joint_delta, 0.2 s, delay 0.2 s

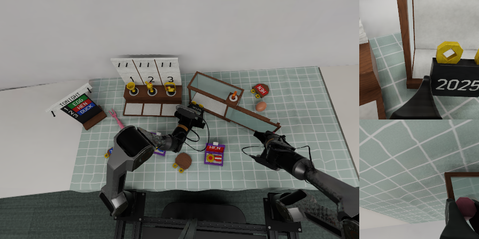R joints 28 73 -23 -56 34 -80, 245 -293 87, 50 -27 -82, 47 88 0, 20. L joints -41 124 -47 -22 -53 9, 393 7 52, 84 -42 -35, -45 -89 -1, 58. Camera 0 0 850, 39 10 -91, 2 -100 -9

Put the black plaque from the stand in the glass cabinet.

R500500500500500500480 L500522469514506490459
